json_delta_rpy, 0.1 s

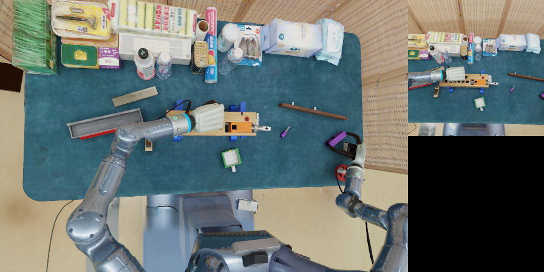R 365 -543 34, 73 47 -50, 54 -84 0, 96, tips -25 72 139, -35 153 141, -40 78 98, -55 78 85, -68 79 71. L 451 79 157, 22 -9 -97, -1 -100 9, 0, tips -9 101 104, 11 106 141, 17 79 86, 33 80 75, 51 81 70. Camera 352 246 948, 4 -20 -98, -1 -98 20

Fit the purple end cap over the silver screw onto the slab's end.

{"right": {"grip": 0.98}}
